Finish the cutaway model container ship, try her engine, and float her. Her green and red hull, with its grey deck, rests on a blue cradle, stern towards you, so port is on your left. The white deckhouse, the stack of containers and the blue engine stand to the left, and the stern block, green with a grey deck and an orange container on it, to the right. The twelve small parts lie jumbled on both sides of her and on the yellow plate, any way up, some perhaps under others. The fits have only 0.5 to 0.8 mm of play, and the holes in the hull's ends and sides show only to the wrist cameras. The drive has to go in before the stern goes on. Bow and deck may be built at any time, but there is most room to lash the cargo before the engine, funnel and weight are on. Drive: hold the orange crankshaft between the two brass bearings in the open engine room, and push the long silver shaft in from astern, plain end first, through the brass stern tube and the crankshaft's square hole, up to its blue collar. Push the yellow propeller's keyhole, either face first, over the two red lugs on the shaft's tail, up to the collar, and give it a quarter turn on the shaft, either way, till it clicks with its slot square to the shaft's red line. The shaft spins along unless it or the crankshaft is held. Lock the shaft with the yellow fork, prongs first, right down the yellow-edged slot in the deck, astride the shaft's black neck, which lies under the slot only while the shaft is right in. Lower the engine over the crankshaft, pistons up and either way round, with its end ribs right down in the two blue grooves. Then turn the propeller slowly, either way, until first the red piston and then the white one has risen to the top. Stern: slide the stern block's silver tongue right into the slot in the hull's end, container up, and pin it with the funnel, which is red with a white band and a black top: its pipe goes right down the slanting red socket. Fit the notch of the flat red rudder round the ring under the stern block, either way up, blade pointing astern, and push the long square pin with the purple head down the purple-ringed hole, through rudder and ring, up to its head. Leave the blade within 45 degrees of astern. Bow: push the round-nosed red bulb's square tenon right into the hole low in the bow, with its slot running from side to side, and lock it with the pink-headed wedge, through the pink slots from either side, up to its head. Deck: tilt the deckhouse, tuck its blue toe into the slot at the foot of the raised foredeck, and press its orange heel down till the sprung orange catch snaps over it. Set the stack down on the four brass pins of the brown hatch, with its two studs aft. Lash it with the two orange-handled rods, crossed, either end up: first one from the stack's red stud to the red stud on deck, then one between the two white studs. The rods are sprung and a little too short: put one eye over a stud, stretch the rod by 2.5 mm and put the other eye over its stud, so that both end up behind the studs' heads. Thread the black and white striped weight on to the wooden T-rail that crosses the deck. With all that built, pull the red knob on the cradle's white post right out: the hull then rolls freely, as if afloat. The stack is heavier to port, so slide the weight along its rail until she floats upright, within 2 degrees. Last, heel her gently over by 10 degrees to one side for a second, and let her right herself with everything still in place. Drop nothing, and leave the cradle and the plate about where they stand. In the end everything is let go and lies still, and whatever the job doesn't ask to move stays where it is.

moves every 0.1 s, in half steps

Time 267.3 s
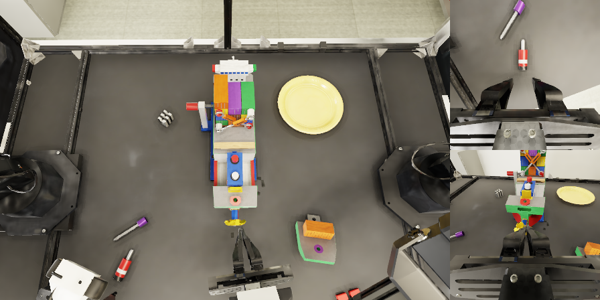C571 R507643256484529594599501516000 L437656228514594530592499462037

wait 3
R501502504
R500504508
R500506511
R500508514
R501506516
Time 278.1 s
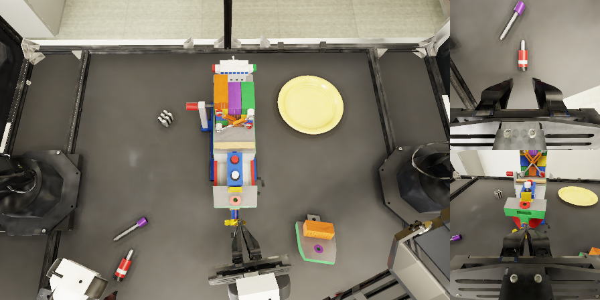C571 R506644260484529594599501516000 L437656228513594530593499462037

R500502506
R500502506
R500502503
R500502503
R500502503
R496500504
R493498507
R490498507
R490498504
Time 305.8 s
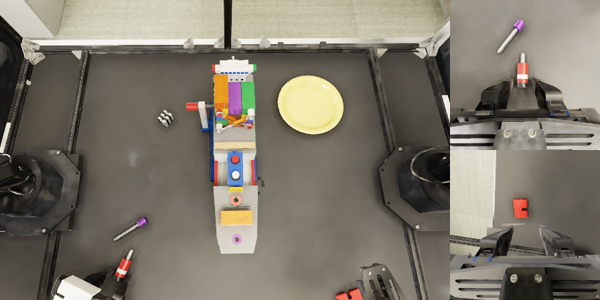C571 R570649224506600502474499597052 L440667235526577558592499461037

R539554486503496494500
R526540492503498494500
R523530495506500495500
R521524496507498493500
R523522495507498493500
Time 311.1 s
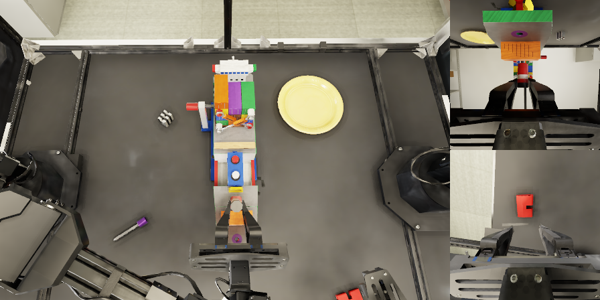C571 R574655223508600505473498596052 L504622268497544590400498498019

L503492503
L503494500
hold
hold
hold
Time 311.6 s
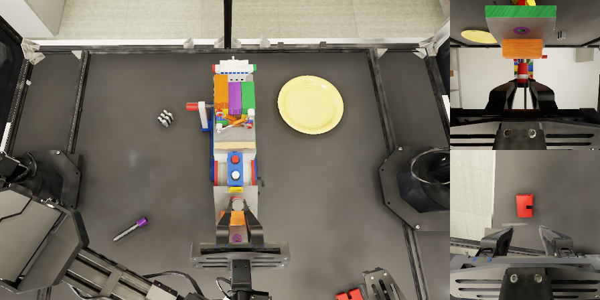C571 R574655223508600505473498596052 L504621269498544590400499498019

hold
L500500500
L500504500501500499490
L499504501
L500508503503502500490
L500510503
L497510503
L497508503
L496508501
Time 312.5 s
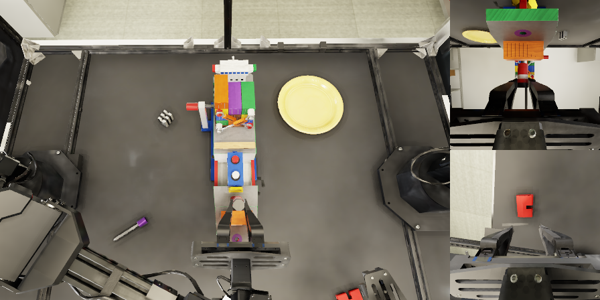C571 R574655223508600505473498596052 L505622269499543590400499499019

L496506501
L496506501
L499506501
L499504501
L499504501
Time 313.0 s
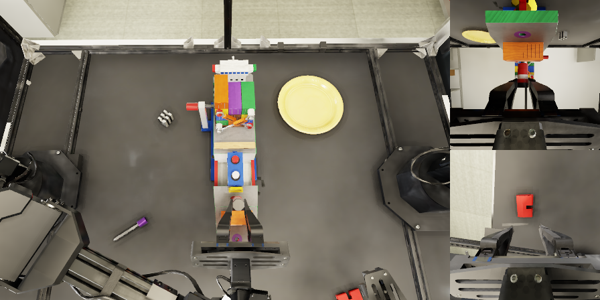C571 R574655223508600505473498596052 L505623269499543590400499499019

L497504503
L499504501
L499504501
L500504503
hold
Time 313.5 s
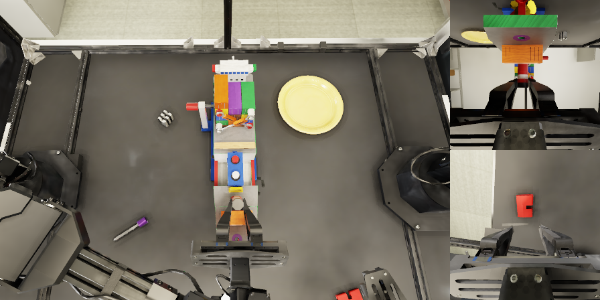C571 R574655223508600505473498596052 L504624269499543590400499499019

L500504503
L500506503
L500504503
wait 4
L500500500
L500498494
L500500497
L500500497
L500506500
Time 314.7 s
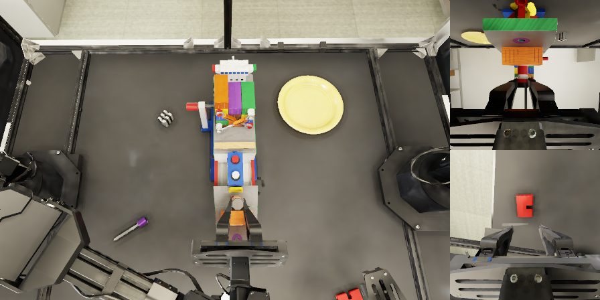C571 R574655223508600505473498596052 L504624269498543590400499499019

L500510500
L500512503
L501510504
L500514503
L500514503
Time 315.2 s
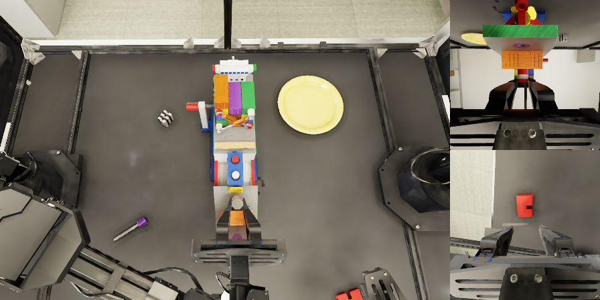C571 R574655223508600505473498596052 L504626270499543590400500499019

L501514504
L501514504
L501514504
L501512504
L501512504
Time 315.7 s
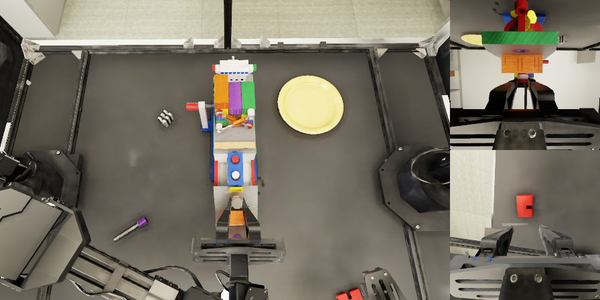C571 R574655223508600505473498596052 L504628270499543590400500499019

L501514504
L501512504
L500510503
L500510503
L501508501
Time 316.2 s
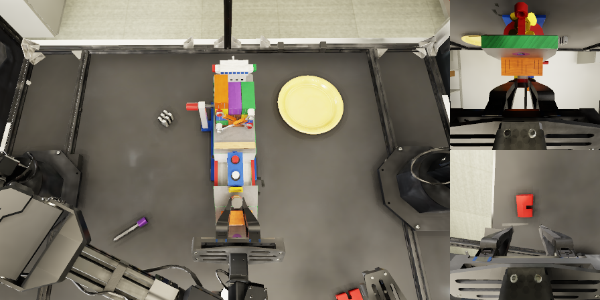C571 R574655223508600505473498596052 L504629271499543590400500499019

L501508501
L501506501
L501504501
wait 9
R499518499497500500500 L500500494500500500522
R496536496494500497500 L499494487500500500522
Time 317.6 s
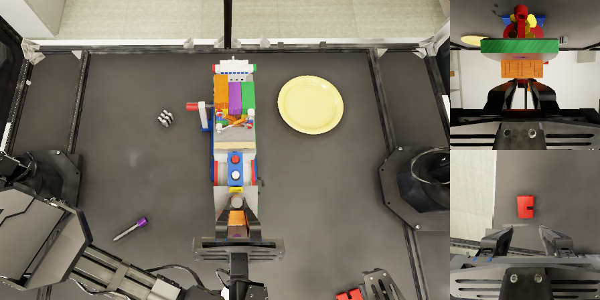C571 R573657222508600503473499596052 L504629271498542591400499499030

R499552499 L499494487500500500517
R500558503 L500492486
R500548506 L502484473497504497500
R503538506 L504478461497506497500
R503524506 L502474446496506498500
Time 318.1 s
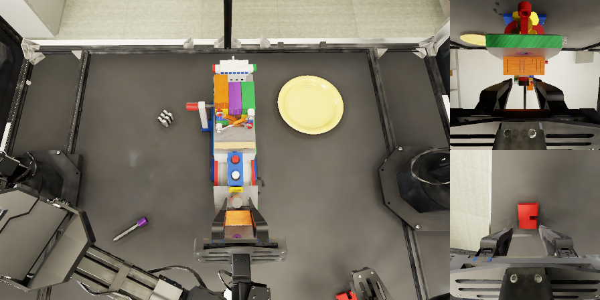C571 R573666221509600502473501596052 L505628270498543590400500497040

R503516506 L499472435497506500500
R503512503 L484468419484512507500
R503512503 L468464407471518510500
R504510504 L438480405447530525493
R504508504 L415490407427540536493
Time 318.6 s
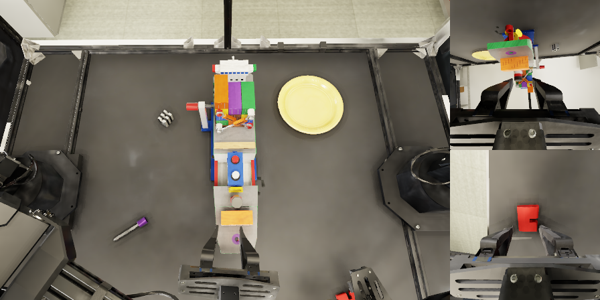C571 R573668221509600502473501596052 L499626256500561580401488509035

R504504504 L402512436417544542500
R501504504 L399528460414544542500
R503502503 L400542484412542544500
R504504504 L400550501411540545500
R503502503 L399562518412540544500
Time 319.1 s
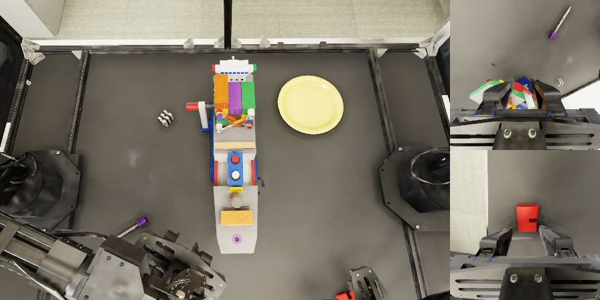C571 R574669222509600502473500596052 L478635252489595528420475554033

L397570528412540544500
L408576542422532540500
L418578550432526539500
L433568543447520531500
L444560533457516524500
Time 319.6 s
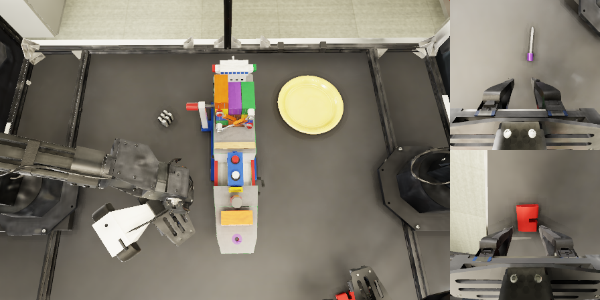C571 R574669222509600502473500596052 L461651265463592484441490580033

L454552518473512517500
L463544507481506512500
L476526495488504508500
L486514488493504507500
L489506485496504504500
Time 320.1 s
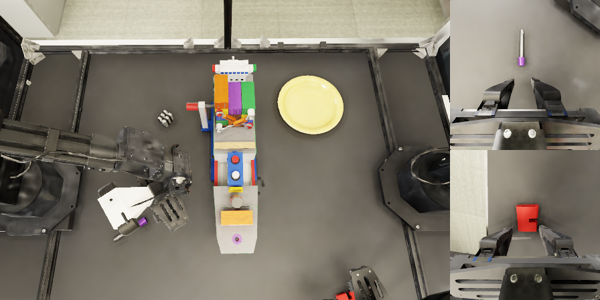C571 R574669222509600502473500596052 L456657269458588477444495583033

L492504486
L491502487
L492502486
L495502489
L495502491
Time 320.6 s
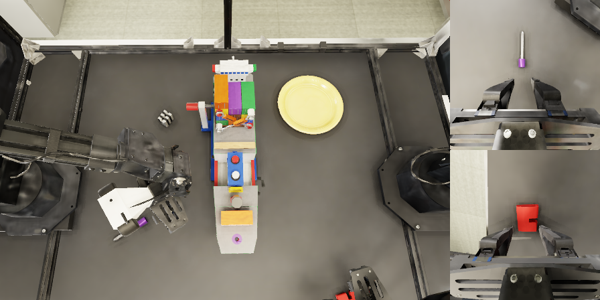C571 R574669222509600502473500596052 L456657268457587476444495583033

L496502493
L496500496
hold
hold
hold
R500500503500502500460
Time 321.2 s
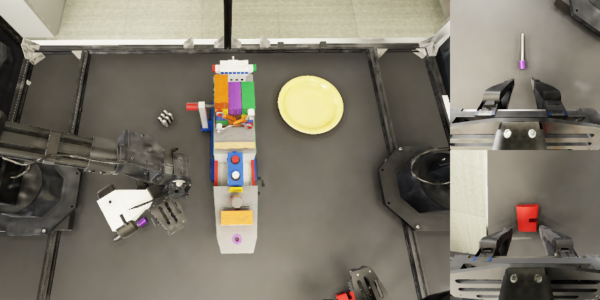C571 R574669222509600502473501596045 L455658267456587476445495583033

R501500501500500500460
R499502501500500500461
R500502500500500500466
R500502500500500500466
R500502500500500500466
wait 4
R495480494497502503490
R489458488496502504490
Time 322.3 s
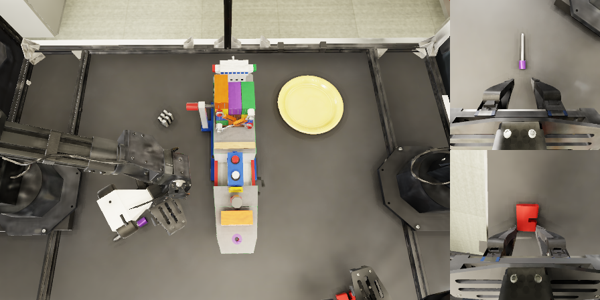C571 R574668222510599502473501596035 L455658267456587476445495583033

R476440495494502514490
R460432501495504524490
R427450513493506545490
R402468524492506562490
R382480529489506576490
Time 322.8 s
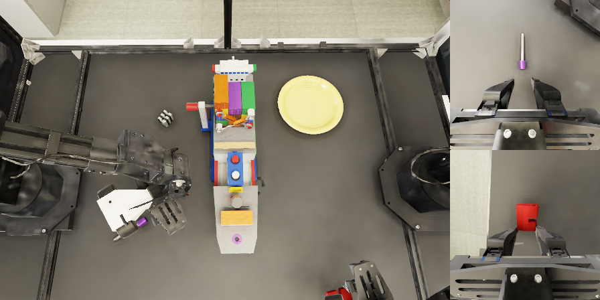C571 R562660225482598500478496598035 L455658267456587476445495583033

R372480530489504582490
R382484529492502573490
R412486517494498555490
R423492517498496545490
R436496513499496540490
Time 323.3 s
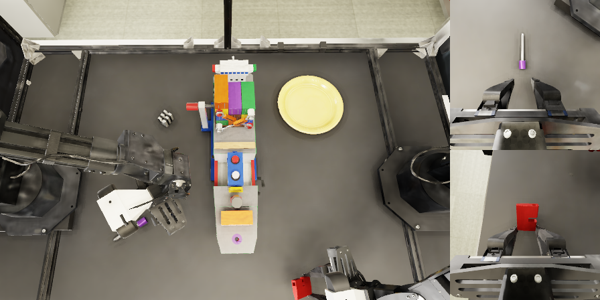C571 R542659230440580496486495599035 L455658267456587476445495583033

R429496520501498545490
R436492513500496541490
R417488520501498551490
R434488515500498541490
R416482516498500554490
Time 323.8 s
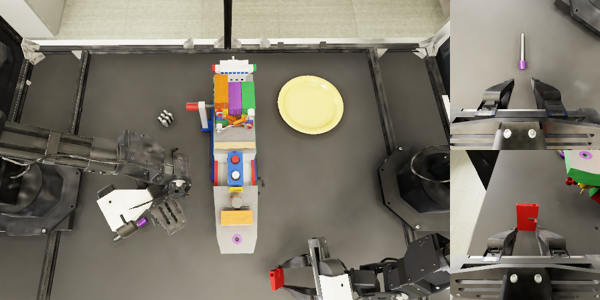C571 R527659234418557496490494599035 L455658267456587476445495583033

R396474512494500566490
R392474519492502570490
R398472516492502568490
R421480521495502554490
R443482526496502542490
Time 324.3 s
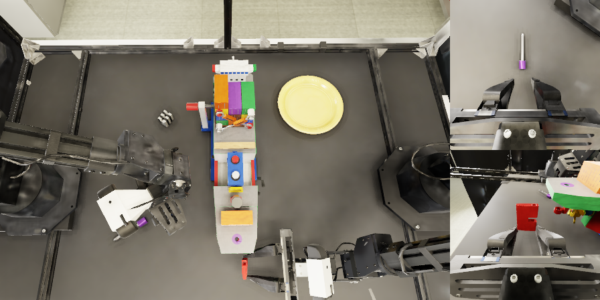C571 R508658239402519497495493600035 L455658267456587476445495583033

R462486530496502528490
R474486527498502518490
R484484515497500511490
R490484504497500508490
R493486498497500506490
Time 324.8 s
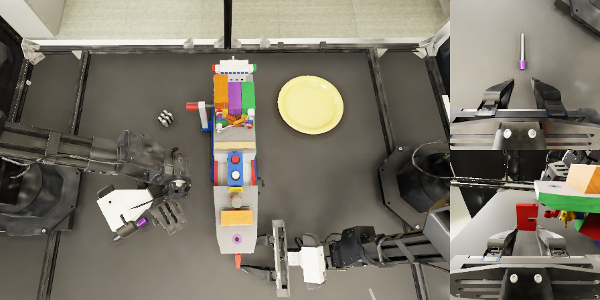C571 R505658244401511497497493600035 L455658267456587476445495583033

R493484498497500506490
R493486498497500506490
R493484498497500506490
R493488501
R493490501
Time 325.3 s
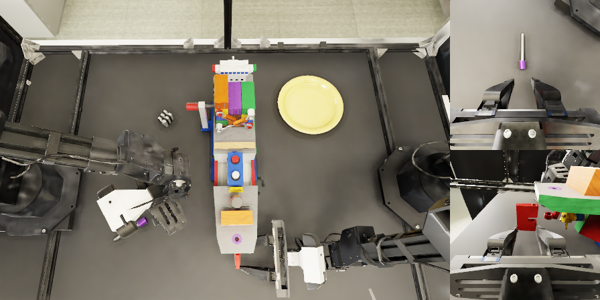C571 R504657243400509497497493600035 L455658267456587476445495583033

R496490501
R499492499
R499496499
R499496499
hold
R501496501
R500494503499498499490
R501494507
R502496511497498497490
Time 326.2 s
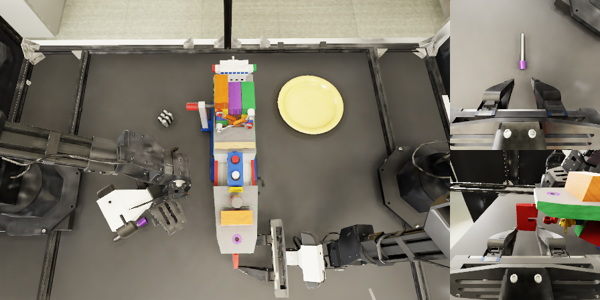C571 R503656244400508496496495600035 L455658267456587476445495583033

R505500511
R507502510500496497490
R507504510
R507504510
R507502510
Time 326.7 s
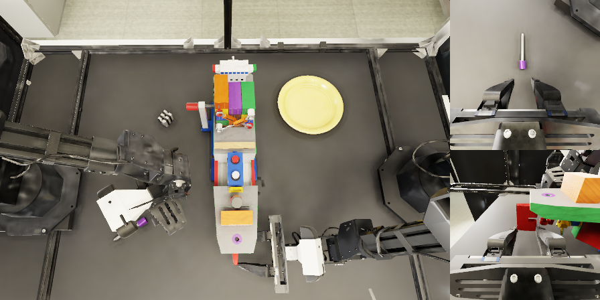C571 R503655245401509494494496600035 L455658267456587476445495583033

R507502507
R507504507
R505502506
R507504504
R507504504
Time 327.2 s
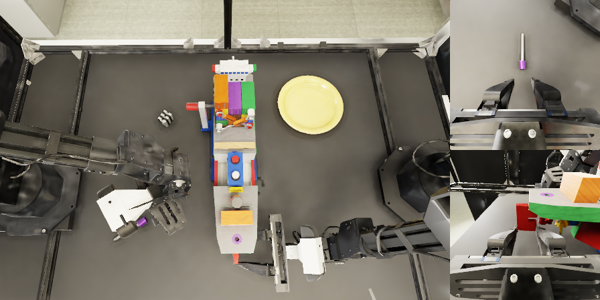C571 R504655245401509494494496600035 L455658267456587476445495583033

R504502504
R503502506
R501502504
R501500504
R500500503
